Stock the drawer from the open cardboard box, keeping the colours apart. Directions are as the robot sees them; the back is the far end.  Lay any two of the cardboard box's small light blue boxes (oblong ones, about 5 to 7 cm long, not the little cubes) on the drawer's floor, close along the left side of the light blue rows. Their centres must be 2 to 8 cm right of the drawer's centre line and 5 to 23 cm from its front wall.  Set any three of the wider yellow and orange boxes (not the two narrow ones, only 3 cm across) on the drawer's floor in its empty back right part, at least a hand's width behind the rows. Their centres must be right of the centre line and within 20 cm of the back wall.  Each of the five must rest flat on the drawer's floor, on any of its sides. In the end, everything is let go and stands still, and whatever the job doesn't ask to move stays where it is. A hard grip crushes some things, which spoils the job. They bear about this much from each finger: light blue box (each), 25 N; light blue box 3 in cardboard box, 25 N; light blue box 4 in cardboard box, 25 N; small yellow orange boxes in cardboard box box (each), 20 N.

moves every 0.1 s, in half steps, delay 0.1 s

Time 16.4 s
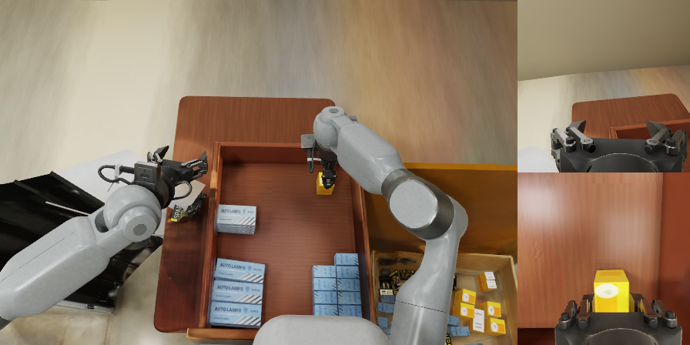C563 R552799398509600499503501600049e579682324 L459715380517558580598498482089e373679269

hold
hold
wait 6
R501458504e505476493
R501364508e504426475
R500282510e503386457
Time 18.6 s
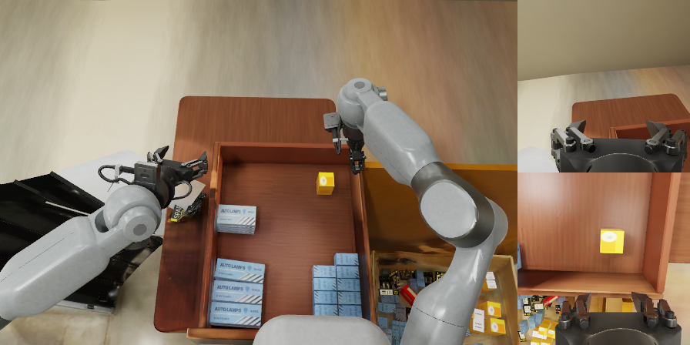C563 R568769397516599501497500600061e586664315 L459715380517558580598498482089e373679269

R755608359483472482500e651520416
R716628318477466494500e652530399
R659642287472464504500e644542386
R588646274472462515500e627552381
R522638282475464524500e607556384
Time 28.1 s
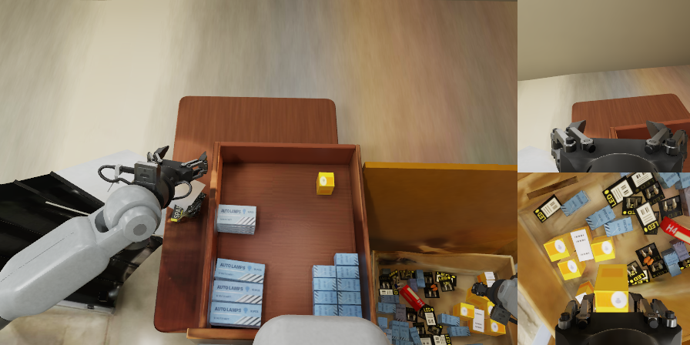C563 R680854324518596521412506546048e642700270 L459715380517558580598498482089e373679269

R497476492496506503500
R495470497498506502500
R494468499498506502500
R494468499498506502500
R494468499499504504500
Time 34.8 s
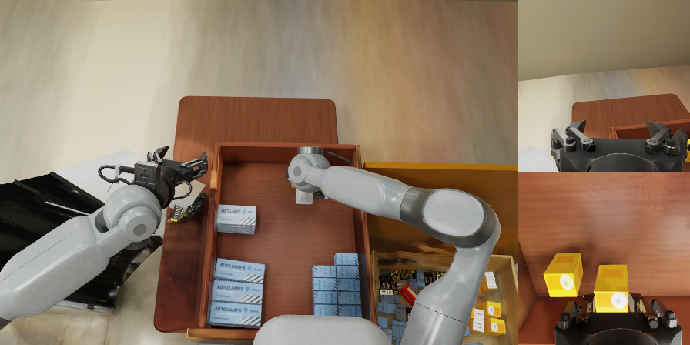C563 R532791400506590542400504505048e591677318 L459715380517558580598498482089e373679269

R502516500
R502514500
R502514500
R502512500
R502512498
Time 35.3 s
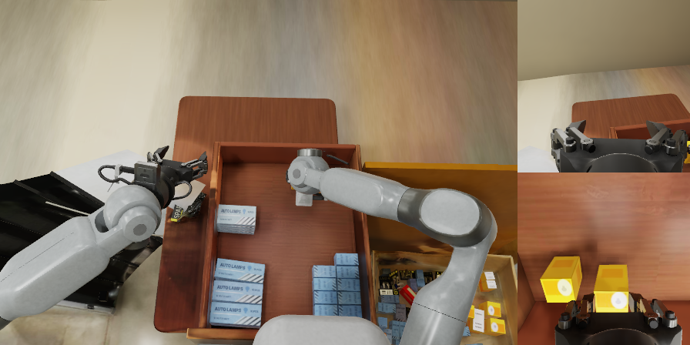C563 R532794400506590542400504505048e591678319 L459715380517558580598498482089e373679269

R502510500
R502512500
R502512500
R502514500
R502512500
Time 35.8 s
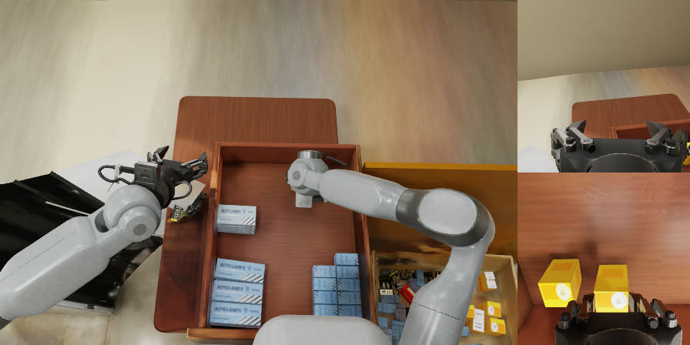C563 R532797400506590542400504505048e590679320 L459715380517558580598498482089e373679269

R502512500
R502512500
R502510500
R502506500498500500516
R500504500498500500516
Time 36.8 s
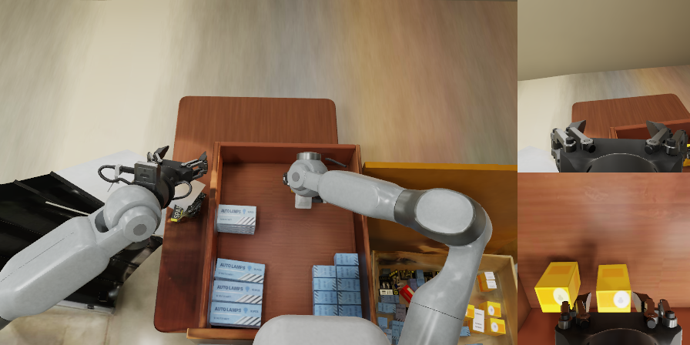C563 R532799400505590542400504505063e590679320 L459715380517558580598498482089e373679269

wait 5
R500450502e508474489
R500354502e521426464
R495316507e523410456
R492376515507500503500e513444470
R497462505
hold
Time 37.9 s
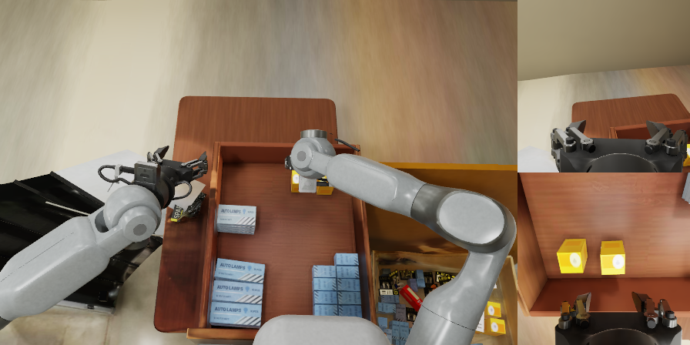C563 R532774400505590542400504505063e594668314 L459715380517558580598498482089e373679269

hold
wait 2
R530496499500504498500e513494492
R606488491501514492500e543482467
R699478475500528488500e583468434
R760478443500540486500e614464401
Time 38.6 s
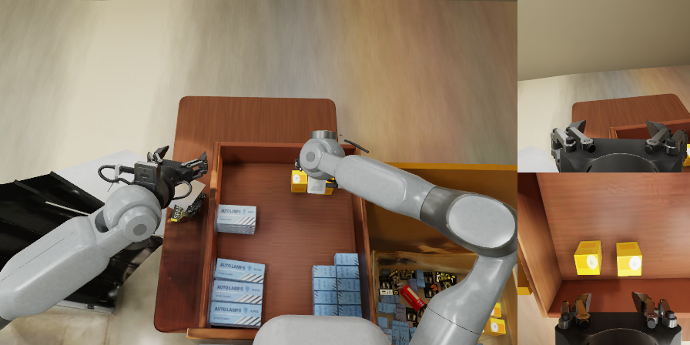C563 R540774399509591542400506508063e596667312 L459715380517558580598498482089e373679269

R774488404496546490500e626474377
R743506369491544497500e623492367
R688522359490538504500e607510372
R622530374491530507500e583520394
R564524415493518507500e550520433
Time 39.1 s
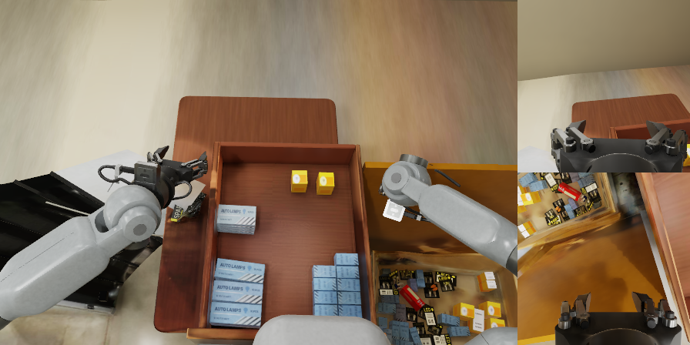C563 R601775372528592529410514542063e624663284 L459715380517558580598498482089e373679269

R521508466497508505500e522510470
R505498493
hold
R500498502
R500498502
R498498502
R498498502
R500498502
R501498504
R498498502
R498498502
R498498502
R498498502
R498498502
R500508500500502502500e499502504
R503534493495508507500e500510512
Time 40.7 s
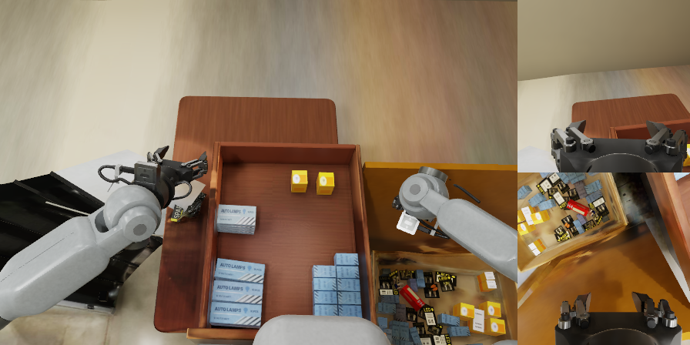C563 R606777364527593525413513547063e630666277 L459715380517558580598498482089e373679269

R509574480486518514500e498522525
R515612469481530521500e496534537
R524640460477540524500e495546545
R537660450477548524500e496558551
R552674443479556522500e494568552
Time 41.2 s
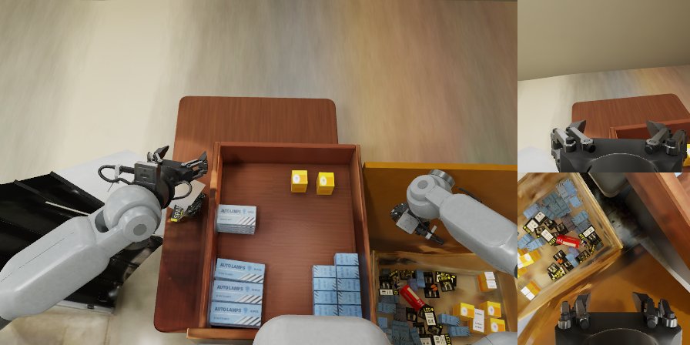C563 R607796360516598511422506562063e630671282 L459715380517558580598498482089e373679269

R569684435480562517500e494580552
R590688429483566511500e493592548
R613686421486566502500e494600539
R636678414491564493500e493604531
R655664407496560486500e493604521
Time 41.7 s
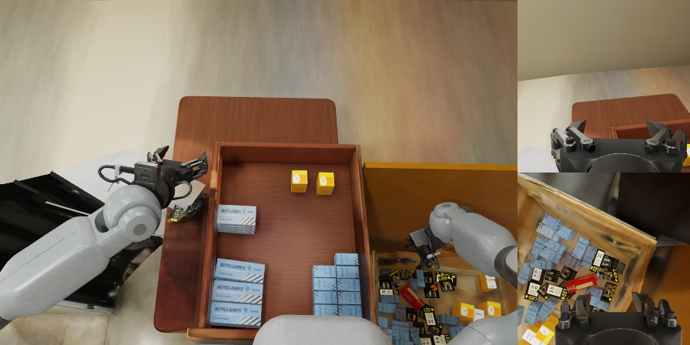C563 R625843345500600494471506595063e628693294 L459715380517558580598498482089e373679269

R667644401497552480500e494602511
R673620400500544474500e494596503
R664596407502538471500e495588495
R648572412502530473500e496576490
R625550430504522477500e496562488
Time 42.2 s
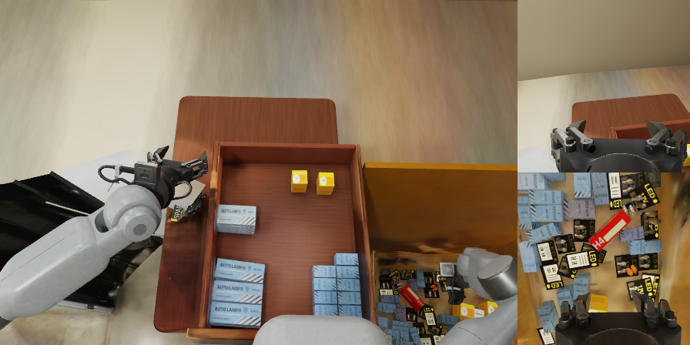C563 R660871327513599494512505599063e627714296 L459715380517558580598498482089e373679269

R595532445503514481500e496546490
R557518465500506488500e497528494
R524508486e498514498
R508502499
hold
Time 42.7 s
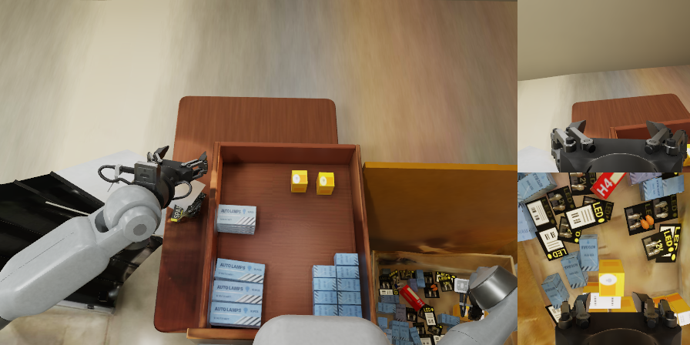C563 R680879315525597494523500597063e627724294 L459715380517558580598498482089e373679269

hold
hold
R500512502
R502524502
R502530500
R502522498
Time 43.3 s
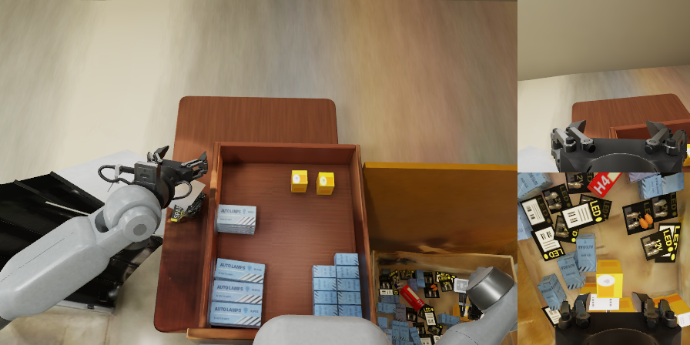C563 R681881316525597494524500597063e626726294 L459715380517558580598498482089e373679269

R502524498
R502528498
R502532498
R501528496
R502528498
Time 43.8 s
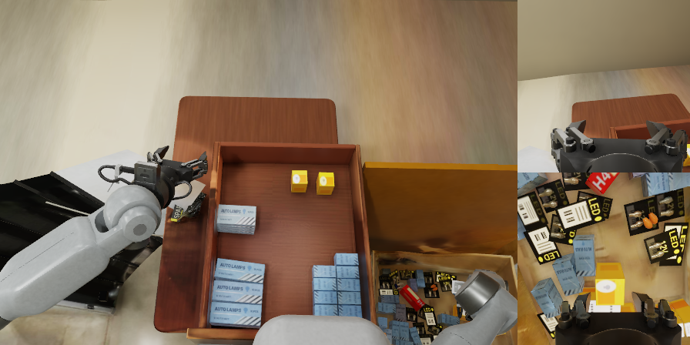C563 R682888316525597494524500597063e623735293 L459715380517558580598498482089e373679269

R504530497
R502520498
R499516496
R500516498
R500512498500500500495
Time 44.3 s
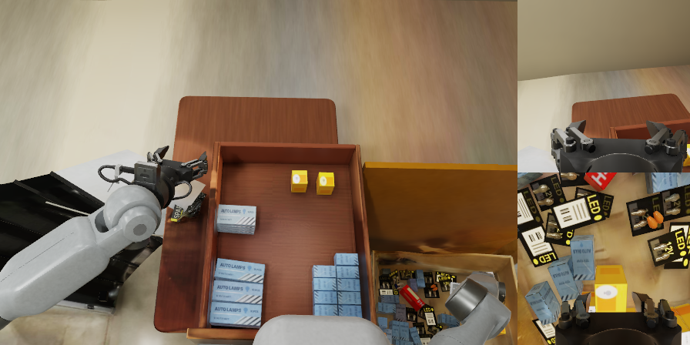C563 R682892316525597494523500597063e620742291 L459715380517558580598498482089e373679269

R500504498500500500495
R500500500500500500490
R500500502500500500490
R500500502500500500490
R498500500500500502490
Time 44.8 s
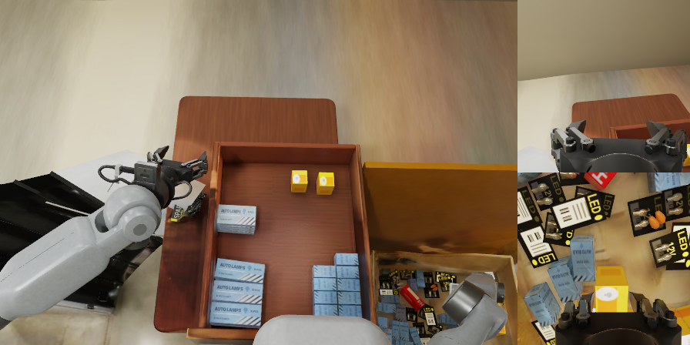C563 R683894315526596494523500597051e619744291 L459715380517558580598498482089e373679269

R498500500500500502490
R500500500500500500490
R502500500500500500490
R502500498500500500495
R500500498500500500495
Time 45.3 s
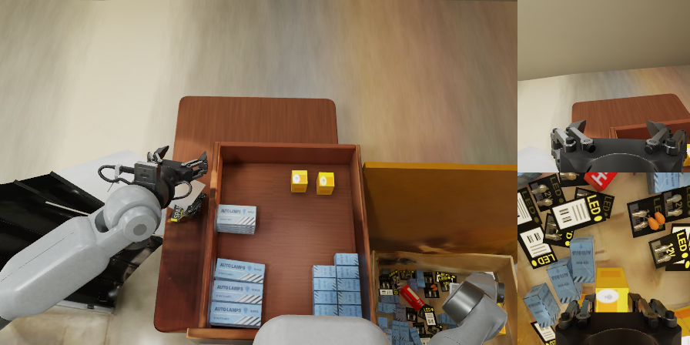C563 R682894316525597494523500597044e619744291 L459715380517558580598498482089e373679269

R500488500500500500495
R500476500500500500505
R504476501
R506472501
R504470499
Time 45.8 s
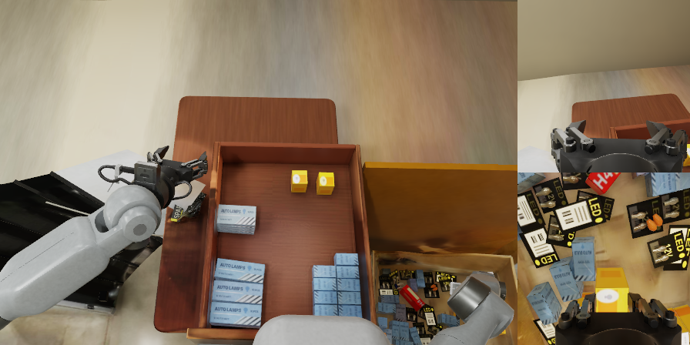C563 R681891316525597494523500597044e621739292 L459715380517558580598498482089e373679269

R506466501
R506464501
R506466499
R502466500
R502466500
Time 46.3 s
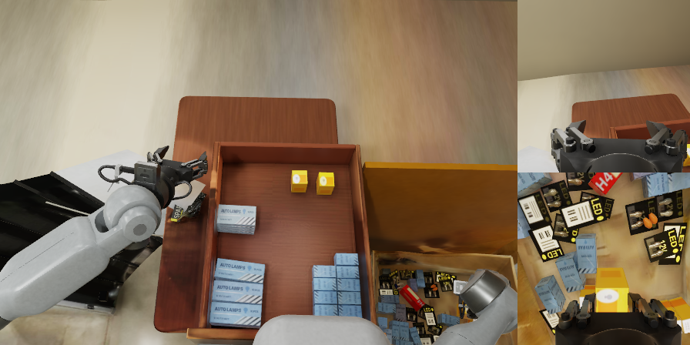C563 R681884315525597494523500597044e625730293 L459715380517558580598498482089e373679269

R500466502
R502466502
R500466502
R500466500
R500466500
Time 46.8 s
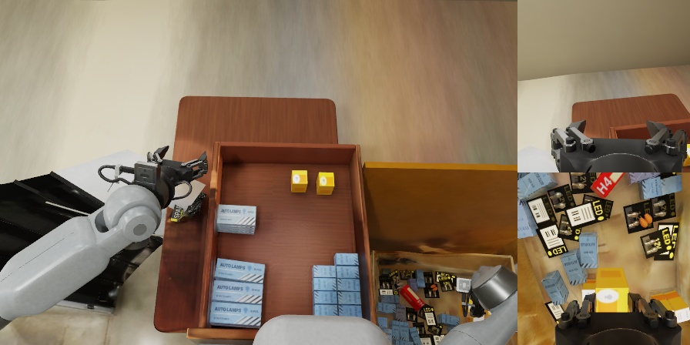C563 R681876316525597494523500597044e628721293 L459715380517558580598498482089e373679269

R500472500
R500472500
R496470499
R496468501
R494468501
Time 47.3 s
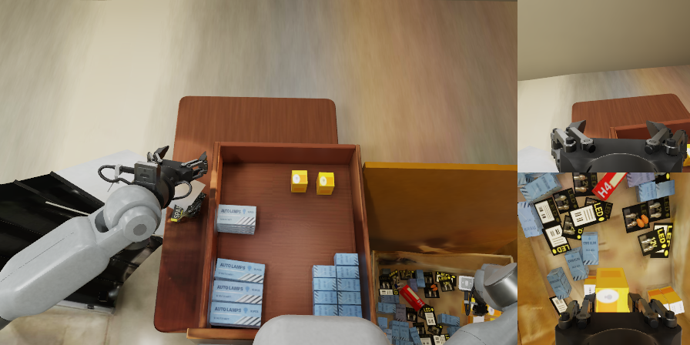C563 R680870316525597494523500597044e630713292 L459715380517558580598498482089e373679269

R494468499
R493468497
R494468499
R496474499
R498486498
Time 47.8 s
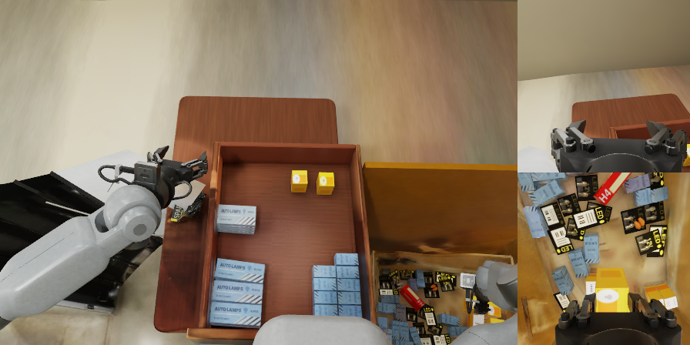C563 R678863316525597494523500597044e632706291 L459715380517558580598498482089e373679269

R500494498
R501498496
R503498495
R503500495
R503500495
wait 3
R487494508500502502500e500494500
R449476538499500508500e502478498
R398448583503498518500e503458493
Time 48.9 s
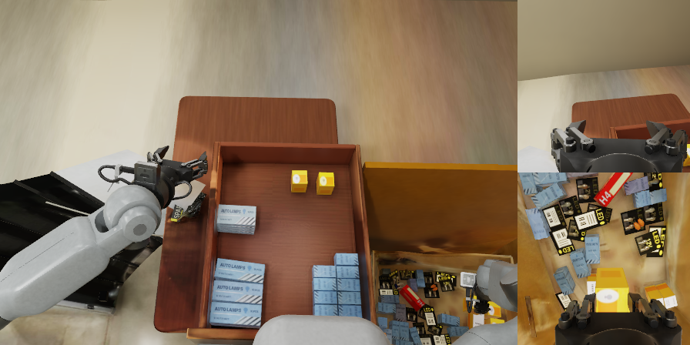C563 R676860316524597493523501597044e632703290 L459715380517558580598498482089e373679269

R349412631508496525500e506438487
R316368656509490529500e507426479
R300322667513484530500e507418469
R374376613513488518500e504446477
R378354600513484516500e506448471
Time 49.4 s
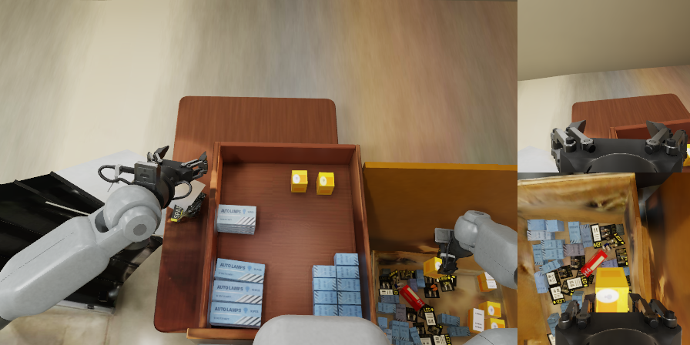C563 R639834344504600497516502599044e634689285 L459715380517558580598498482089e373679269

R357302583508476515500e508440458
R388340588514482512500e505454469
R405336568515482508500e505458465
R406316531510478502500e507456454
R393284543521474503500e506452448
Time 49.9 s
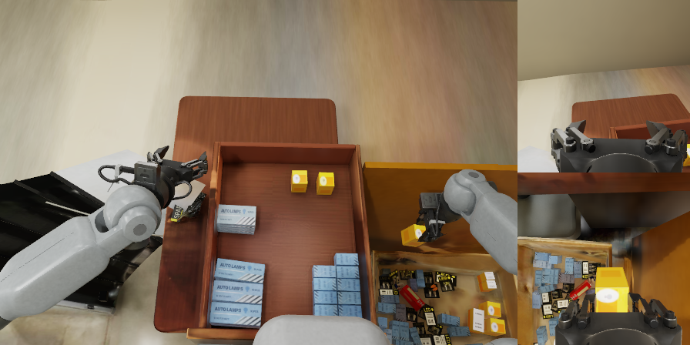C563 R617802356497600500503500600044e635679279 L459715380517558580598498482089e373679269

R425328524518478499500e505464457
R459396508512488498500e504480473
R481454507506494499500e500492490
R494486503
R498496502
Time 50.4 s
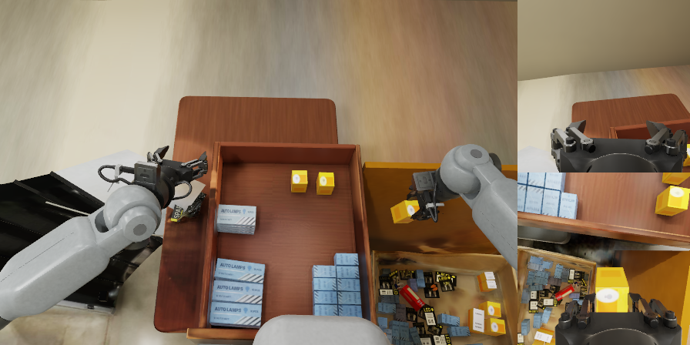C563 R601768361496599510488490599044e636671270 L459715380517558580598498482089e373679269

hold
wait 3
R497496509502496498500e496496503
R490492528507482493500e488488514
R478484552516462485500e476474528
R457476572521444478500e462462542
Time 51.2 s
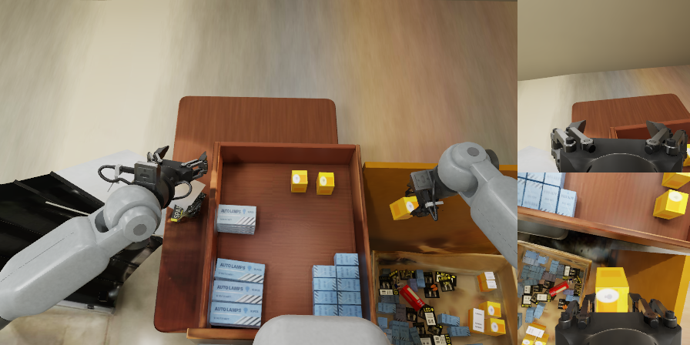C563 R600766365498599514478486597044e634670273 L459715380517558580598498482089e373679269

R429474578520430475500e450454554
R400478574516420473500e437450565
R378484560512414474500e428452568
R364496538506412475500e423456565
R362508512500414476500e422460561
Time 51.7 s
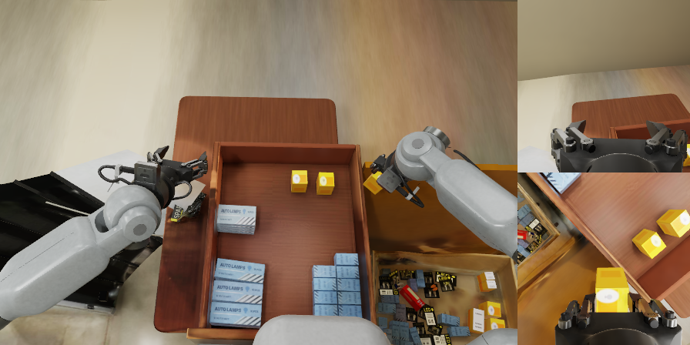C563 R582761382503595530426483565044e623660283 L459715380517558580598498482089e373679269

R371518490495422479500e426468554
R391522475491434483500e432476545
R419520472490452485500e447482535
R452514479493472491500e465490522
R476506492497488496500e483496511
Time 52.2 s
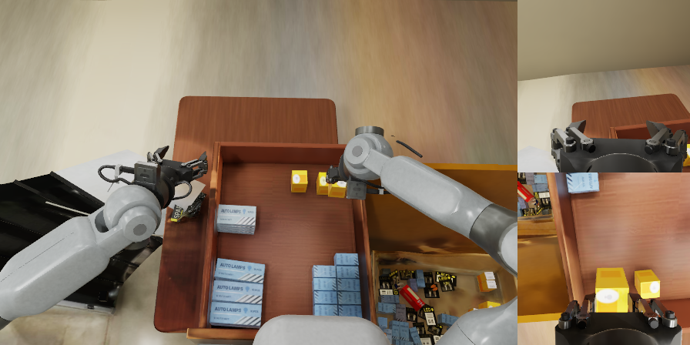C563 R553764380501596526400499507044e607653295 L459715380517558580598498482089e373679269

R494502499
hold
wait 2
R500514500
R500526500
R498532498
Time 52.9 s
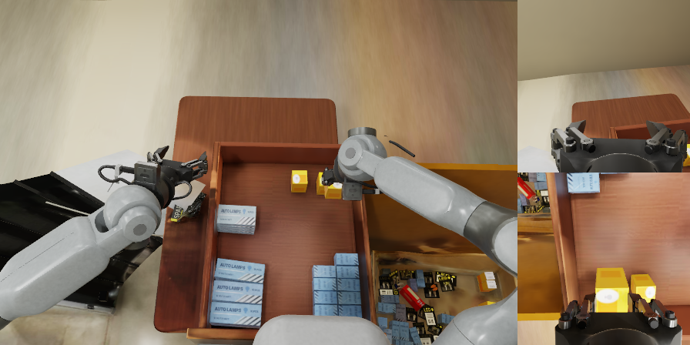C563 R552766380501596526400500503044e605653297 L459715380517558580598498482089e373679269

R499534496
R501536496
R501536494
R501528494
R501528496
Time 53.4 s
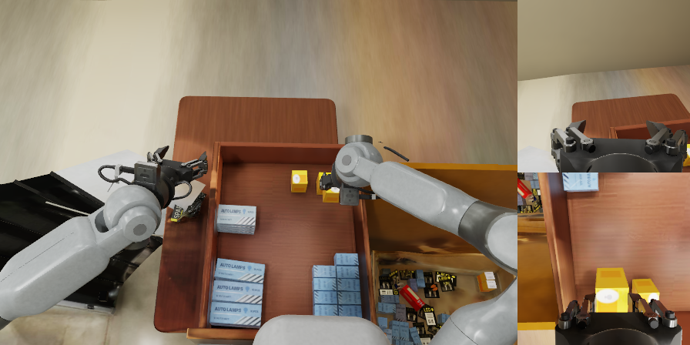C563 R552773380501596526400500503044e605656299 L459715380517558580598498482089e373679269

R500530498
R501534496
R501534496
R501536496
R499536496
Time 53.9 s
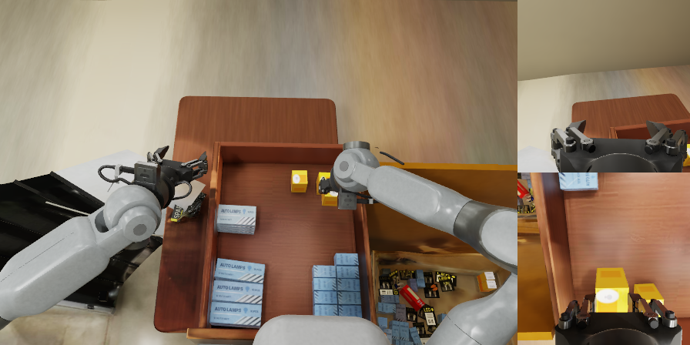C563 R552779380501596526400500503044e605659301 L459715380517558580598498482089e373679269

R501528496
R501528496
R502528498
R502530498
R502528498
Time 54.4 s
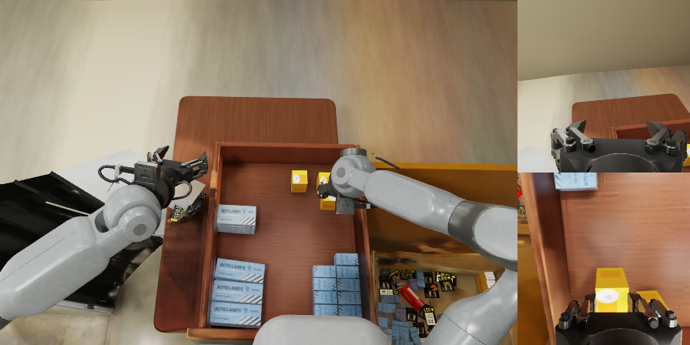C563 R551786380501597526400500503044e604662304 L459715380517558580598498482089e373679269

R502526498
R502524498e491502507
R502522500e491502507
R504514499
R502514498
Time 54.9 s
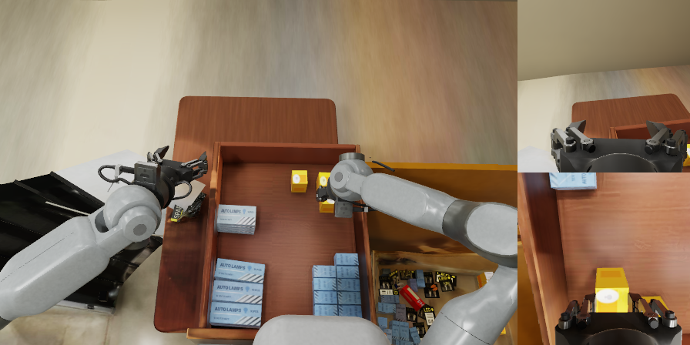C563 R551791380501597526400500503044e603664306 L459715380517558580598498482089e373679269

R502514500
R502516498
R502514500
R502512498
R502512500
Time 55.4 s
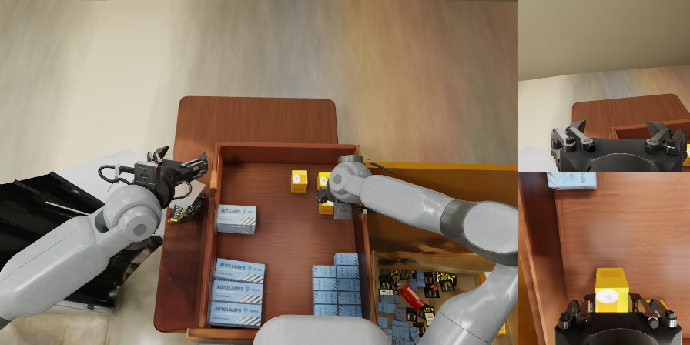C563 R551794380501597526400500503044e603665307 L459715380517558580598498482089e373679269

R502512500
R502514500
R502510498
R502510498
R500512498
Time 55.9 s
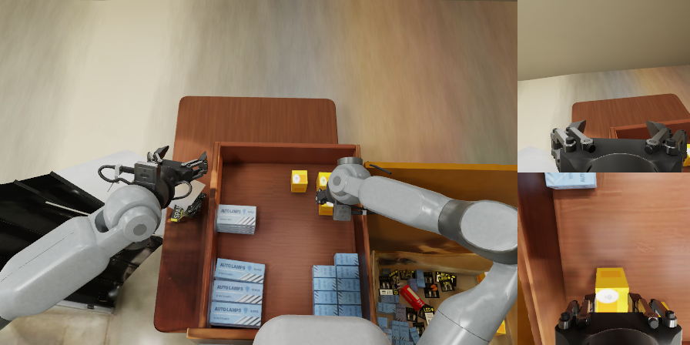C563 R552796380501597526400500503044e602666308 L459715380517558580598498482089e373679269

R500514498
R502512500
R502512500
R502510500
R502506498500500500516
